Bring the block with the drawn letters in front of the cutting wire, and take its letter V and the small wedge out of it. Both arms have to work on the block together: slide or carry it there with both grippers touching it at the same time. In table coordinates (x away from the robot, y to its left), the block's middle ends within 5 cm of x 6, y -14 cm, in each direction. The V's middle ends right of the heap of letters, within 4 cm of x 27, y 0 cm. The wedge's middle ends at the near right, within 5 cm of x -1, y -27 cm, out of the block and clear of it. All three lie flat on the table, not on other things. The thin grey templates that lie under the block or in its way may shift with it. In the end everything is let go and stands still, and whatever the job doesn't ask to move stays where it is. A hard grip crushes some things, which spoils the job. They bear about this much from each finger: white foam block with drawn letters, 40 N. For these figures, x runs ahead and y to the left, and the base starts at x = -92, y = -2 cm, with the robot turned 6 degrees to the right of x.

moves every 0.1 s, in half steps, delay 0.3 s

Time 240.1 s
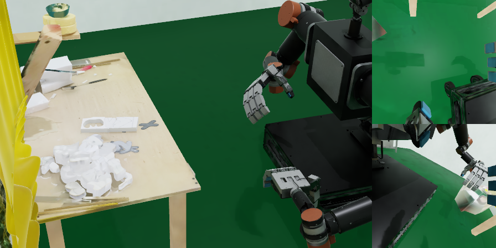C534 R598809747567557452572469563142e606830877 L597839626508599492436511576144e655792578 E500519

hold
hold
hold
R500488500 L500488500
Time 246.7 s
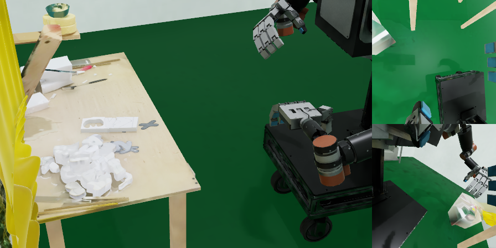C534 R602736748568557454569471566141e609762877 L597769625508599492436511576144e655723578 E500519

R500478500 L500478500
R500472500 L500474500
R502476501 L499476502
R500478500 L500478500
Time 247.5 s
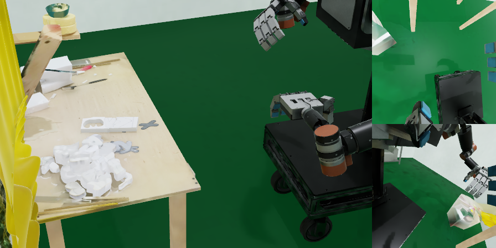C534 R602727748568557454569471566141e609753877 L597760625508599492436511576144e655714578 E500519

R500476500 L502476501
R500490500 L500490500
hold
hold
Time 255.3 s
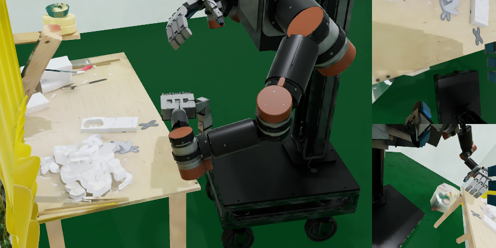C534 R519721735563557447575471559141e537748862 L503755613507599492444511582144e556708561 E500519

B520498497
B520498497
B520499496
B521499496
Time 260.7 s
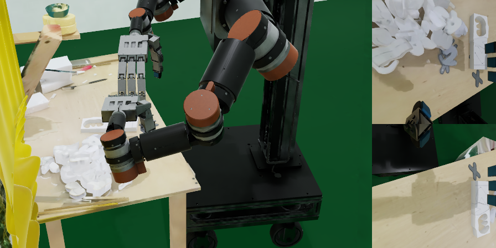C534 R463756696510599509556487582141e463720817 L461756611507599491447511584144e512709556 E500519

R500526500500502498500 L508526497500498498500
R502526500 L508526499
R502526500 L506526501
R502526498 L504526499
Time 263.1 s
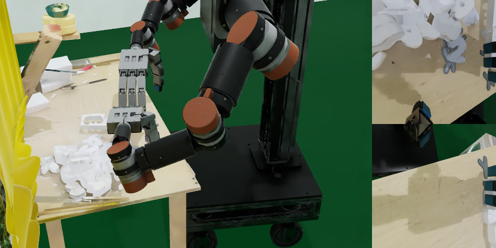C534 R464767692511599509557486581137e471727812 L464767614508599491447512584141e514714558 E500519

hold
hold
R501500508 L501500506
R500500514 L500500512
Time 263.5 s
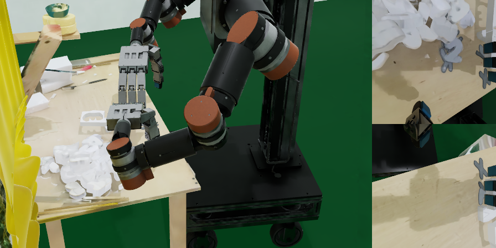C534 R464765692511599509557486581137e469726813 L464764614508599491447511584141e514713557 E500519

R501500520 L501500520
R501500524 L503498525
R500500526 L502498527
R502500527 L502500527
R502502527 L502500527
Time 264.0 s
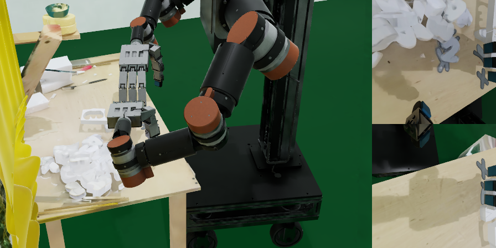C534 R464764695511599509557486581137e469726816 L464764617508599491446511584141e515714557 E500519

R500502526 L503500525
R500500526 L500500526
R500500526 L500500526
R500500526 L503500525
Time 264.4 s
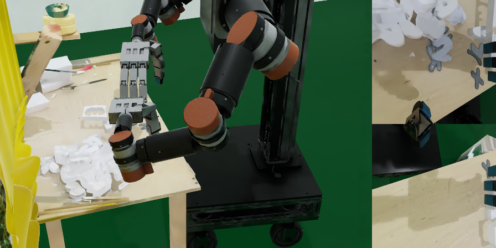C534 R464765701511599509557486581137e467727822 L464764623508599491446511584141e515715558 E500519

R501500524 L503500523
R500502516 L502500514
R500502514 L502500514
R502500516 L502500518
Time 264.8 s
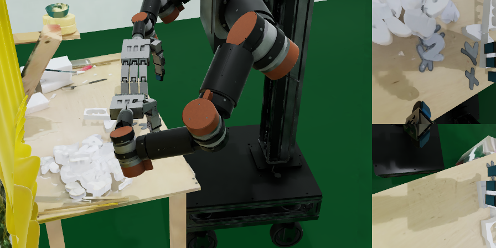C534 R465764707511599509556486581139e467727827 L465764629508599491446511584143e515716559 E500519

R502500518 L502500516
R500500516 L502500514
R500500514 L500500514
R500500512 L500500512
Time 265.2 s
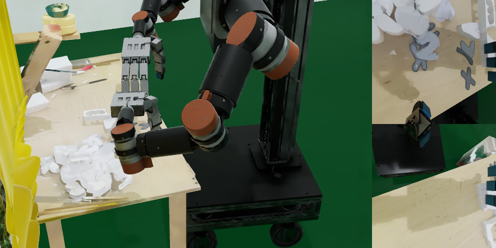C534 R465765710511599509556486581139e467727831 L465764632508599491447511584143e514716559 E500519

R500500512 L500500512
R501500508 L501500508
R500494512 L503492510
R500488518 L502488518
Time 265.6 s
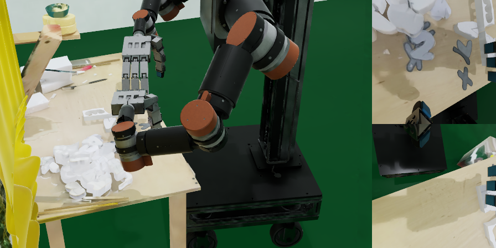C534 R465764713511599509556486581139e466727834 L465764635508599491447511584143e514717560 E500519

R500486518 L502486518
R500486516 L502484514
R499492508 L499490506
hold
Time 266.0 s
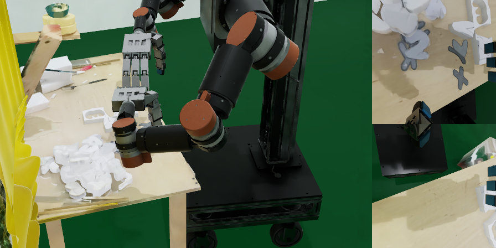C534 R465763716511599509556486581139e466726837 L465763638508599491447511584143e514717560 E500519

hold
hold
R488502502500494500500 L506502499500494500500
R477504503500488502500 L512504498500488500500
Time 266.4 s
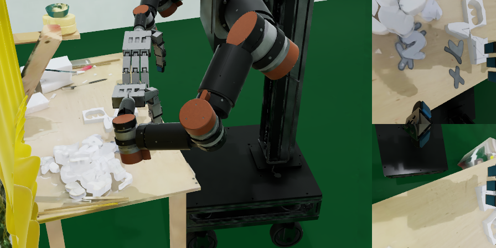C534 R465761717511599509557486581139e465724839 L465761639508599491447511584143e514716560 E500519

R480502501500492502500 L511504495500490500500
R480504501500492500500 L509506495500492500500
R475506503500490500500 L510506497500488500500
R482504502500494500500 L508504497500492500500
R484506502500492500500 L511506495500492500500
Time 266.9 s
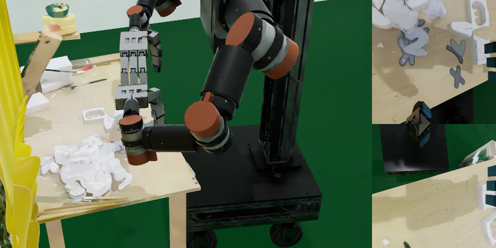C534 R461762718510599510551486585139e464723837 L467762639508599492441511580144e518717557 E500519

R477508503500488500500 L510508497500488500500
R484504502500494500500 L508506497500494500500
R486506500500494500500 L508506497500494500500
R480510501500490500500 L510508497500490500500
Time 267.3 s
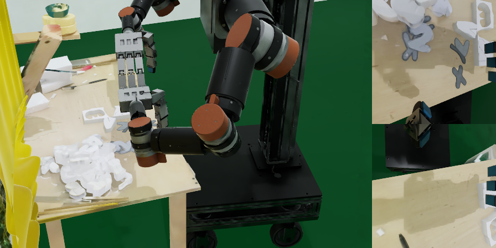C534 R457764719509599510545487588139e462721834 L469763639508599493435511575144e523717554 E500519

R478510501500490500500e504502468 L510512497500490500500
R482512502500492500500e508506471 L508512497500492498500
R492516499 L506516497
R498522500 L502520498
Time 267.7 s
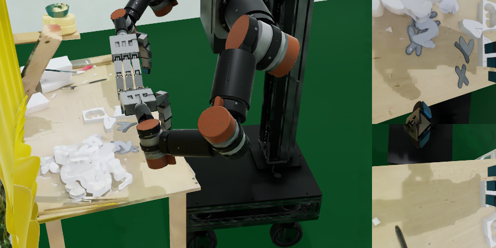C534 R453765719509599511539487591139e462720830 L471765638508599493430511571144e528717552 E500519

R502520498 L500518502
R503516496 L499516506
R503512494 L499512508
R503508492 L499508508
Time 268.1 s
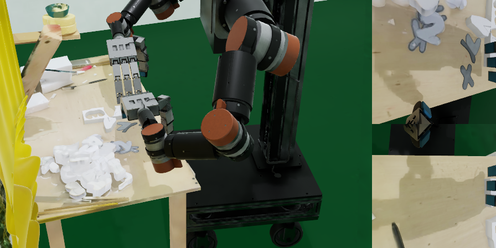C534 R451769719508599511537487592139e463722826 L472768637509599494429511569144e530718552 E500519

R504504488 L497504510
R504502488 L496502512
R503500490 L497500510
R503500492 L499500508
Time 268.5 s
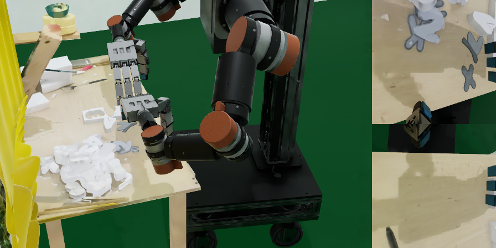C534 R452771717508599511537487592139e464723824 L471771639510599494429511569144e530720553 E500519

R502498500e506506499 L499498508
R503498506e505508507 L501498508
R504498515 L502498514
R505498521 L503498521
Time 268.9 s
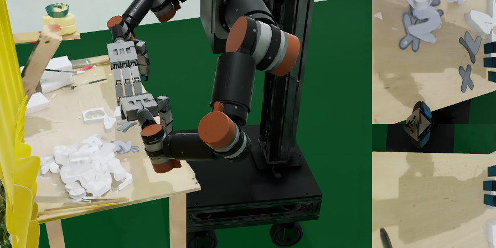C534 R452771716509599511537487592136e464723823 L471771641510599494429511569141e529721554 E500519

R505500525 L505498525
R504500527 L504498527
R504500527 L505500525
R504500527 L505500525
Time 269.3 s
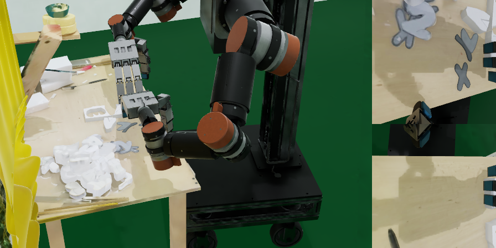C534 R453771719508599511537487592136e465724826 L471771644510599493428512569141e528722555 E500519

R503500523 L505500523
R504500519 L504500519
R503502510 L501500510
L499502504
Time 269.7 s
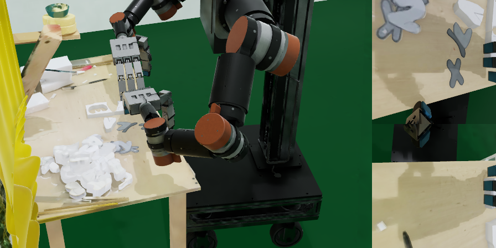C534 R454771725508599511536487592136e465725832 L472771650510599494428511569141e527723556 E500519

R499500506 L501500494
R498498512e507508505 L504498486
R496494516e505506511 L504494484
R494490515 L504490482
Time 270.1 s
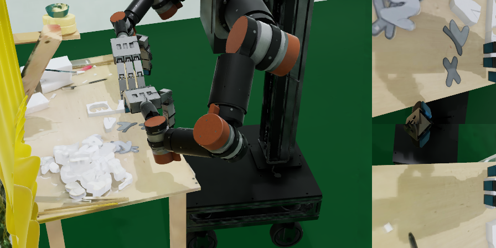C534 R454771727508599511536487592137e465725835 L473771652510599494429511569141e527723557 E500519

R496482514 L502482486
R497476510 L501474492
R497484504 L501484496
R500484502 L501484496500500502470
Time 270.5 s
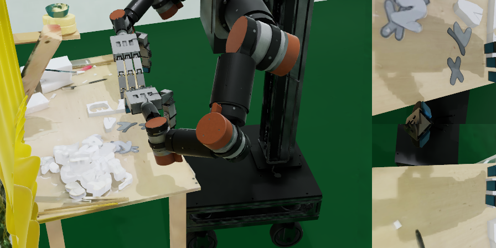C534 R453769730509599511536487592139e465725837 L474769648510599494429511569143e528722555 E500519

R500476502 L500476498500500500470
R498484502 L498484498500500500508
R498484502 L498484498500500502460
R500476502 L500476498500500500460
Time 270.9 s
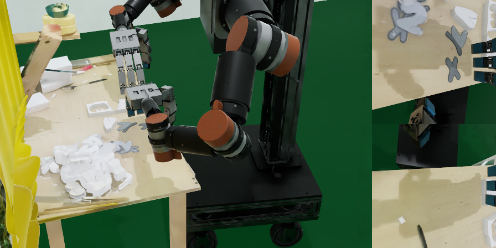C534 R453765731509599511536487592139e464723839 L474765648509599494429511569109e529719553 E500519

R500484502e502502500 L500484498
R498484502e502504500 L498484498500500500493
R500476502 L500476498500500500490
R500484502 L500484498
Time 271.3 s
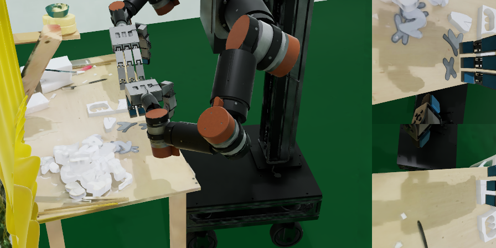C534 R453761731509599511536486592139e462721840 L474761647509599494429511569067e528717552 E500519

R498496500
hold
hold
hold
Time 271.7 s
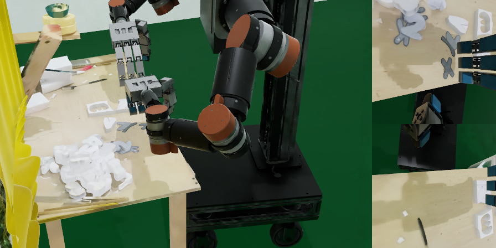C534 R453758731509599511536487592139e462721841 L474757647509599494429511569057e528715551 E500519

R517486512500492500500e497494510
R555454544498476500500e492480531
R594424581496458499500e488466557
R610418612498450500500e489458567
R600434614502454502500e494460562
R564462581503470505500e497474540
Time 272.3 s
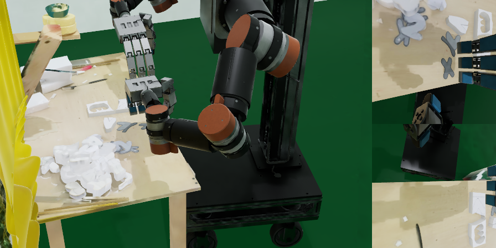C534 R462750738508599511523487597139e461718845 L474757647509599494429511569057e528715551 E500519

R522486533502490502500e500490516
R501498506
R500500500
hold
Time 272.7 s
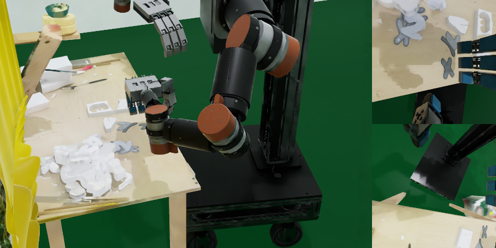C534 R480739757503599514496487599139e460712855 L474757647509599494429511569057e527715551 E500519

hold
L494502503500498502500e500502502
L480502513501492504500e499512508
L462502529505486509500e498524516
L446504539507478511500e495534526
L436504544507472511500e496542532
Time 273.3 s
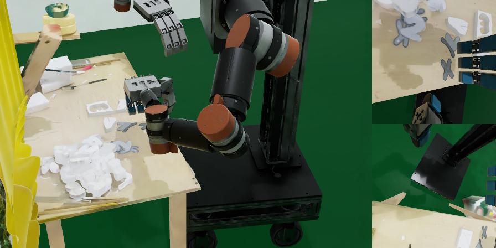C534 R480739758503599513496487599139e460712856 L472757648508599494427510568057e527716552 E500519

L426504543508468513500e497548540
L422502538508464513500e500552544
L425502530507460509500e503554551
L427504518505458507500e507552553
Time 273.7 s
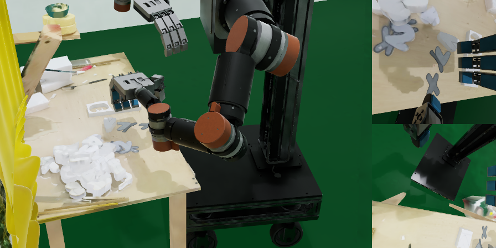C534 R480739758503599514496487599139e460712856 L459758656500600499415500553058e527723557 E500519

L434508507504456503500e509548554
L446512497504458501500e513544554
L457514488500462500500e517542553
L471516488503464494500e515534550
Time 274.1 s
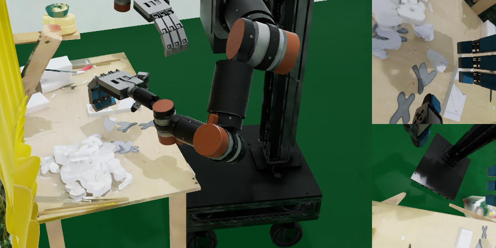C534 R480739758503599514496487599139e460712856 L442759660493600502403493524058e528734568 E500519

L483516488503472492500e513526540
L490514487499480494500e510518530
L495508493501488496500e506510517
Le503504506
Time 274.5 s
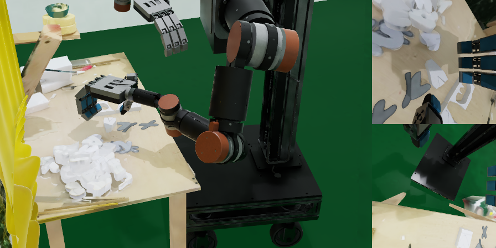C534 R480739758503599513496487599139e460712856 L434763657494600500400494495058e530742578 E500519

hold
hold
hold
hold
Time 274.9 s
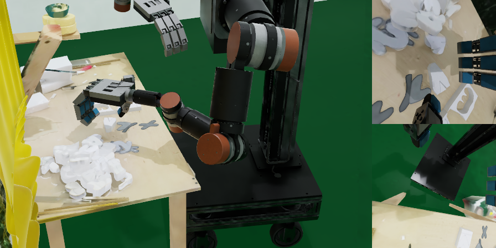C534 R480739758503599513496487599139e460712856 L432764656496600500401496488058e531744582 E500519

L500508500
L500516498
L500522498
L500524498
L500516498
L500514500500500500493
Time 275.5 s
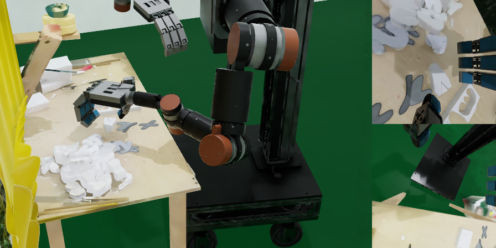C534 R480739758503599513496487599139e460712856 L432767656496600500401496488058e533746583 E500519

L498516500500500500493
L498510500
L496508499500500500493
L494510497500500500493
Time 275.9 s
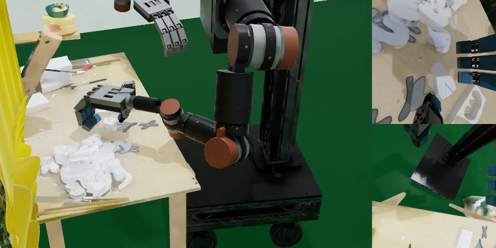C534 R480739758503599513496487599139e460712856 L432770656496600500401496488051e536748586 E500519

L496508497500500500481
L498504500500500500483
L498502500500500500505
hold
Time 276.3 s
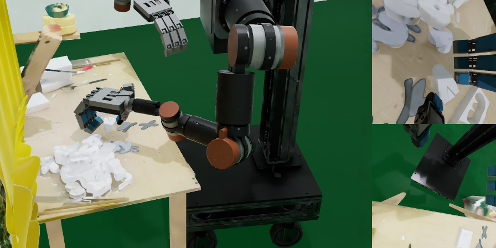C534 R480739758503599513496487599139e460712856 L431772655496600500401496488032e537749588 E500519

L500496500e492492487
L500490500e489490480
L498484498
L500476500
